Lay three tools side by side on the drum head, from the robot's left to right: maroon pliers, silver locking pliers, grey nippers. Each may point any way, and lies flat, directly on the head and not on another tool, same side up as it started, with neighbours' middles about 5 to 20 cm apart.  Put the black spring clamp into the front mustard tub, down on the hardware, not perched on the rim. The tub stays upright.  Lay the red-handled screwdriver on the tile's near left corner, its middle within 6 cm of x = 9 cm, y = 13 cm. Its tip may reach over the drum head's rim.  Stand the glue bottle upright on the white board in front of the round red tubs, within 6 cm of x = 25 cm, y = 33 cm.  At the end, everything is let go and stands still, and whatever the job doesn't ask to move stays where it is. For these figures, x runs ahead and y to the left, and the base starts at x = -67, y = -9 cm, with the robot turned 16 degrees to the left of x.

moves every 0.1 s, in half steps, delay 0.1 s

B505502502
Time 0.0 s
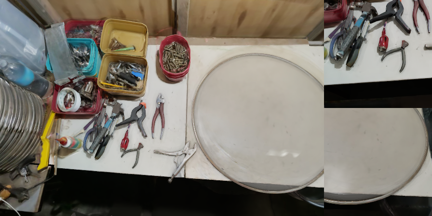C573 R592626210515559579598482495089e573597059 L447629217499563578599513491089e443597066 E500555

R496502498 B509503500
R496502498 B514505500
B517506500
B519507500
B519508500
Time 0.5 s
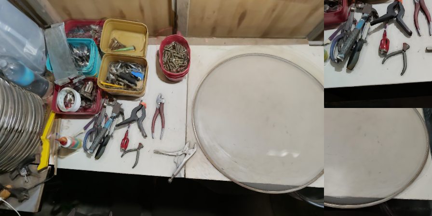C573 R591626213515559579598482495089e573597062 L446629220499563578599513491089e442597069 E500555

B519508500
B519508500
B519508500
B519508500
B519508500
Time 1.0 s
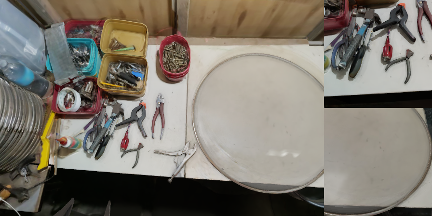C573 R590626219515559579598482495089e571597068 L445629226499563578599513491089e441597075 E500555

B519508500
B518507500
B518507500
B518507500
B519508500
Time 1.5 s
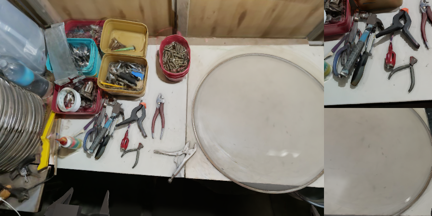C573 R588626225515559579598482495089e570597074 L443629232499563578599513491089e439597081 E500555

B519508500
B519508500
B519508500
B519508500
B519508500
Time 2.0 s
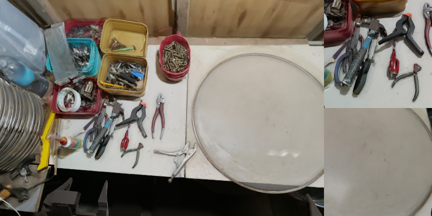C573 R587626231515559579598482495089e568597080 L442629238499563578599513491089e438597087 E500555

B519508500
B519508500
B518508500
B518508500
B518507500
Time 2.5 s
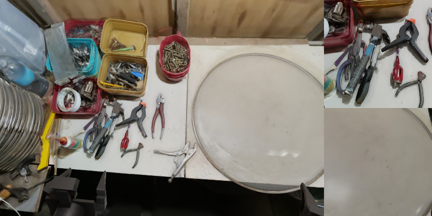C573 R585626237515559579598482495089e567597086 L440629243499563578599513491089e436597093 E500555

B519507500
B519507500
B519508500
B519508500
B519508500
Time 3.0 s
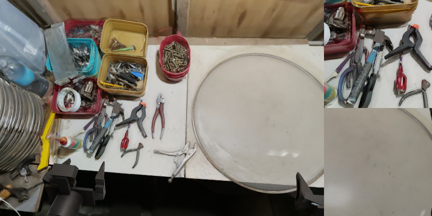C573 R584626243515559579598482495089e565597092 L439629250499563578599513491089e435597099 E500555

B519508500
B519508500
B518508500
B518508500
B518508500
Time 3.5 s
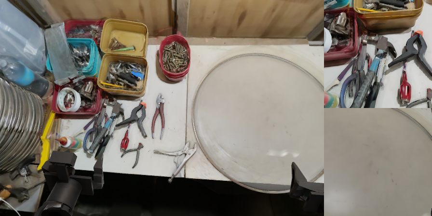C573 R582626249515559579598482495089e564597098 L437629256499563578599513491089e433597105 E500555

B519507500
B519507500
B519507500
B519508500
B519508500
